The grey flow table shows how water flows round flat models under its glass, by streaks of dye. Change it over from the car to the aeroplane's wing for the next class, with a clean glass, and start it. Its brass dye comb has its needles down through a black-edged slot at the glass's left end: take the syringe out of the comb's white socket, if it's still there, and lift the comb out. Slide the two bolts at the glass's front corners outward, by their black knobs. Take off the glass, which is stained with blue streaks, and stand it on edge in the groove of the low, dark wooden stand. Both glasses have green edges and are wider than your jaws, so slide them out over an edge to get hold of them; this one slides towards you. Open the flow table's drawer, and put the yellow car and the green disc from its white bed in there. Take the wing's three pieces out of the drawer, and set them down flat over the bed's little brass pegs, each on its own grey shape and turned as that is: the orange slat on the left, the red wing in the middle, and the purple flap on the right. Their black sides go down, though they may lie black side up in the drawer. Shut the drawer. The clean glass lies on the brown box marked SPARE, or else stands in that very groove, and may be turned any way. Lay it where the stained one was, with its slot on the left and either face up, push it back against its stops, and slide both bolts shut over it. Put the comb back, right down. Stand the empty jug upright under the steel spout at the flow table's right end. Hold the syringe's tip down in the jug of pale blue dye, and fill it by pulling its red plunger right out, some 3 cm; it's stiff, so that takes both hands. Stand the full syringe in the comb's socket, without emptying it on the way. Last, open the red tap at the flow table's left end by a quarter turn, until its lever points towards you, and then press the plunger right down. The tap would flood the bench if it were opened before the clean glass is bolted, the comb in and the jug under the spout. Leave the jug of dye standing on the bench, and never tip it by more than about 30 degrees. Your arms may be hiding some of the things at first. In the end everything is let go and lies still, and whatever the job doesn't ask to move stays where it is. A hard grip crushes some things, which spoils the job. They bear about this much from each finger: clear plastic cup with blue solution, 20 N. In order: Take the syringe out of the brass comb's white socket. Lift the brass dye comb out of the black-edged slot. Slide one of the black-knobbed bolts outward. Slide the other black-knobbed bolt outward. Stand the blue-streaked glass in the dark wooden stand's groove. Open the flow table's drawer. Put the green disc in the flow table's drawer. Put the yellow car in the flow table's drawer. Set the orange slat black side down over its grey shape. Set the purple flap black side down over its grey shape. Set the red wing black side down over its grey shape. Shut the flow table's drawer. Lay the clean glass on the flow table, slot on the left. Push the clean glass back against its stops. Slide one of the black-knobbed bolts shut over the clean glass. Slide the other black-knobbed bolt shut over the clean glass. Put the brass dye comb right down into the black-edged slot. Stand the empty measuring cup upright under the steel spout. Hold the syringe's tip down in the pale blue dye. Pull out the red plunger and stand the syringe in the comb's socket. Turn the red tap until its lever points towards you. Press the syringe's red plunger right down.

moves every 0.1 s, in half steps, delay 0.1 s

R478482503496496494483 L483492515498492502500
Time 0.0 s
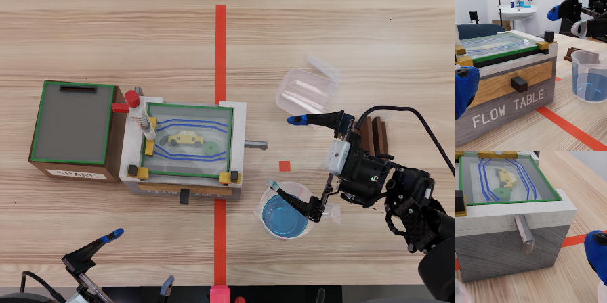C573 R520688304408515537535487593095e574647242 L475687266566478572574501433095e445651205

R456462506494492490483 L467484532496486506500
R442444511496490490463 L458478540496482508500
R440446511493490488471e513484521 L456478538496482508500
R438446511493490488484e512482533 L454476538496482508500
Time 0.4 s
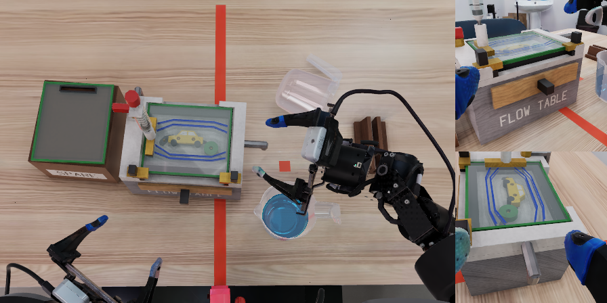C573 R512683305408525531530490595060e574647242 L469685273559483579580502440095e444650203

R460464508498492490500 L469484524498488504500e484488493
R460464510498492490487 L471482525498488506495e484488495
R450462508493490486487 L467484532492488508495
R432444509493486488492e491484559 L456474540496482508500
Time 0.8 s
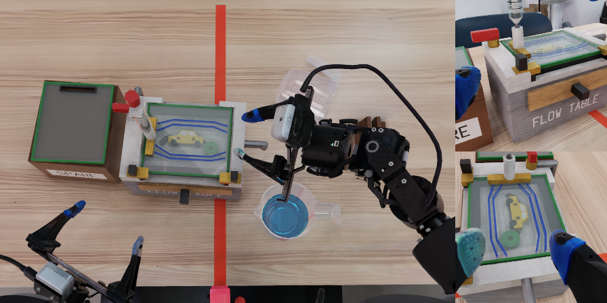C573 R504677307410536526525493597043e575644248 L462682279551488585586503449092e443648201

R450458506498490494500e496480550 L469482526498488506500
R454458510500490492500 L467482528496488506500
R446458511493488486500 L458480538494482506500
R438446511496488490500 L452472544498480508500
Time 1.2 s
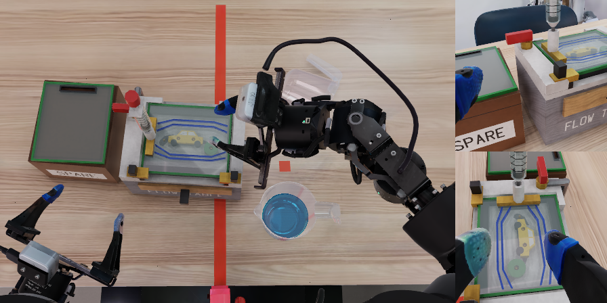C573 R496672308412544518519496598038e574642255 L455680285544493590590506456091e442647200

R446450509500490496500e481474557 L456474542496482508500e488496503
R462468506500494496500e490470545 L460474540496484506500e486496505
R474480505500496494500 L466476534498488506500
R482484505 L477482523500490506500
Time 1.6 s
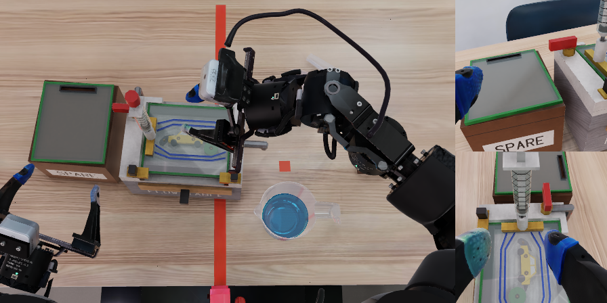C573 R486664310414550512513499599038e570638266 L445676293530499595595508470091e441646201

R480490501 L481482523500492506500
R482498503 L483484521500492504500
R482500501e495486518 L483484519502492504500
R486498501e499482518 L489488515
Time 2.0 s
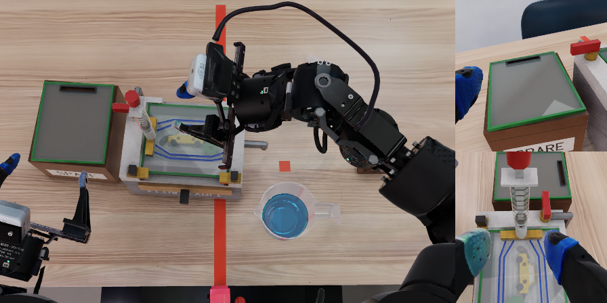C573 R483663310415551511512499599038e569637268 L441674297525502597596511475091e441647201

R488500501 L494490508
R488502505 L498492506
R484506503 L500494504
R480504501 L500494504
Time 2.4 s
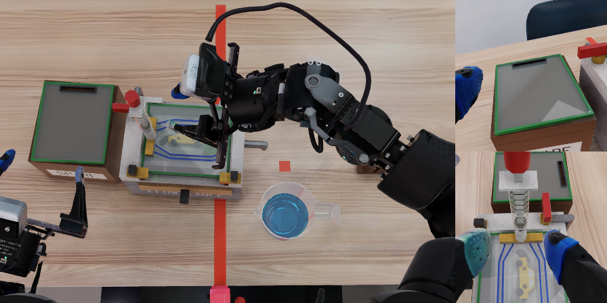C573 R482664311415551511512499599038e568635270 L440673298523502597597511477091e441647202

R482504501 L500494502
R488502499e494494508 L500494502
R494500498e498492506 L500496502
hold
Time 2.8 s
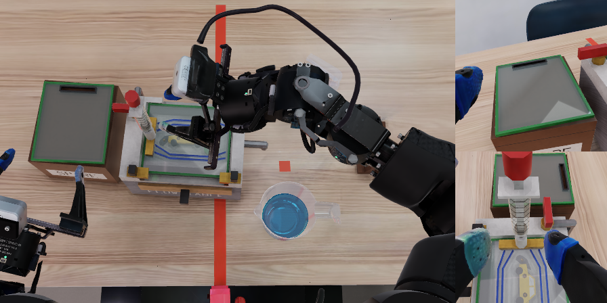C573 R479665310415551511512499599038e567636271 L440673298523501597597512477091e441647202

R498494502
hold
hold
hold
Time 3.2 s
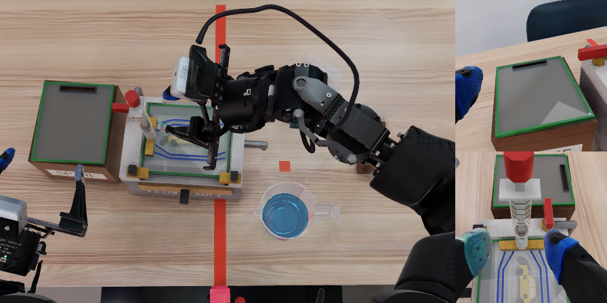C573 R479665310415551511512499599038e566635272 L440673298523501597597512477091e441647202

hold
R490504502498496500500
R480508503496492500500
R478510501496492500500
R478506497498494500500
R480508497
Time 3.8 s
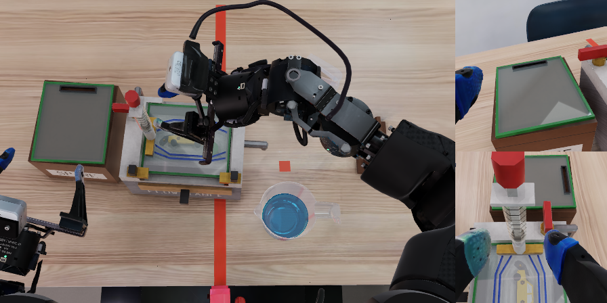C573 R477666312414551508509500600038e564636273 L440673298523501597597512477091e441647202

R480510497
R484510497
R486510497
R486510497
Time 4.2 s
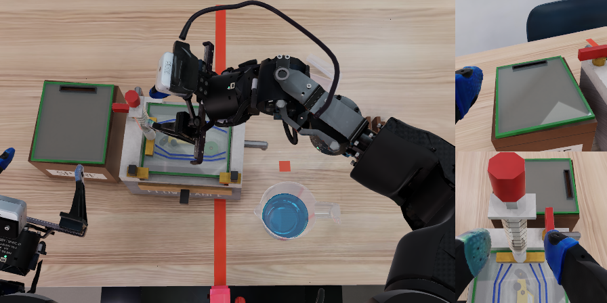C573 R474667312414551507508501600038e561636274 L440673298523501597597512477091e441647202

R484512497
R484512499
R486510497
R490506496498498500492
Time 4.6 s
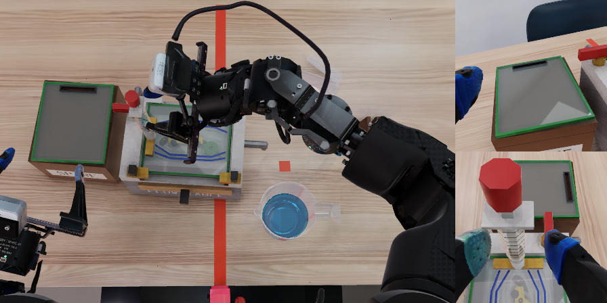C573 R472668312414551507508500600038e559637275 L440673298523501597597512477091e441647202

R496506494500498500492
R498504496500498500484
R498504494500498498484
R500504494498498498484
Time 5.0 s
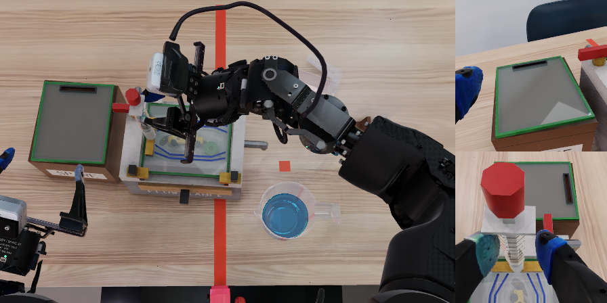C573 R471669313414551507508500600023e558637275 L440673298523501597597512477091e441647202

R500504496500498500488
R500504498500498500492
R500502498500500500492
R500502498500500498492
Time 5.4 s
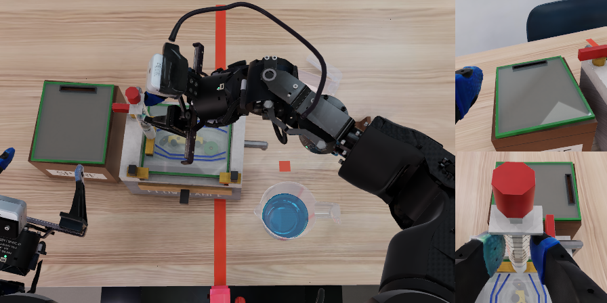C573 R471669312414550506507500600018e558637275 L440673298523501597597512477091e441647202

hold
hold
hold
R500484500
R500464500
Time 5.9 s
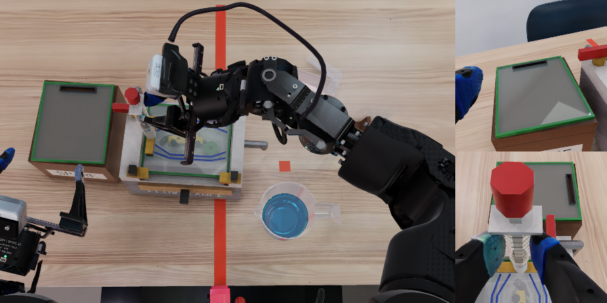C573 R471669312414551506508501600018e558637276 L440673298523501597597512477091e441647202

R500448502
R500436508
R504442508
R508452506502502502490
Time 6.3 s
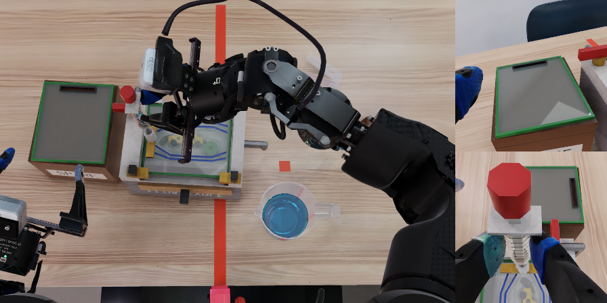C573 R471662311415553504506502600018e559634277 L440673298523501597597512477091e441647202

R520472503502502496490
R526484501504502494490
R548496494503502488490
R565504487503502482490
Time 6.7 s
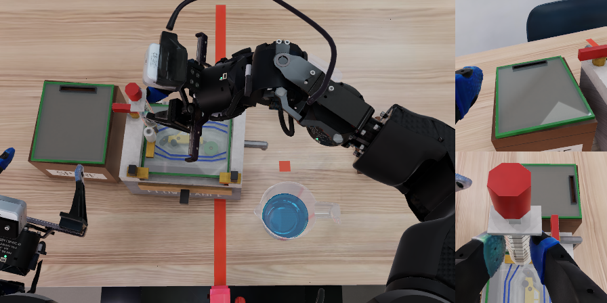C573 R474659310417556504506501600018e562632277 L440673298523501597597512477091e441647202

R550502494503502486490
R550506494501504484490
R557512487501502482490
R571516483503500478490
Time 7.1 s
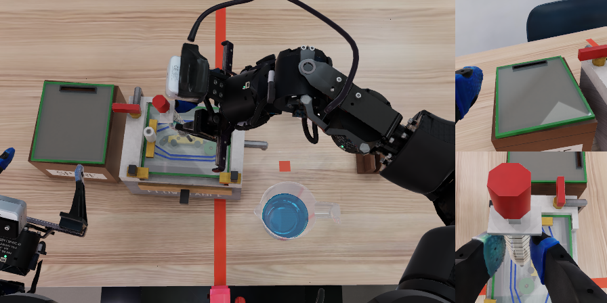C573 R485662306426567505507500600018e569629274 L440673298523501597597512477091e441647202

R548508494503502486490
R546508490501502486490
R553516483501500482490
R569524481501500476490e529496471
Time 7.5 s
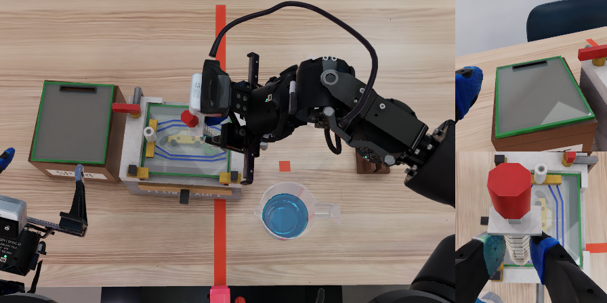C573 R494665303434575505506499600018e574627271 L440673298523501597597512477091e441647202

R546512490503502486490e519502477
R541514488501502488490
R551520482501500482490
R567528479503500476490
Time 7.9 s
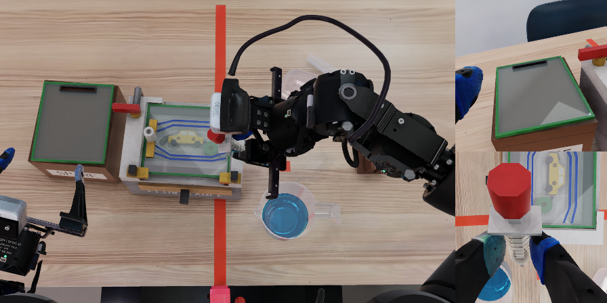C573 R505670299446584505506498600018e578626266 L440673298523501597597512477091e441647202

R543516486501500484490
R543518484499500484490
R551522480501498482490
R565530475501498476490
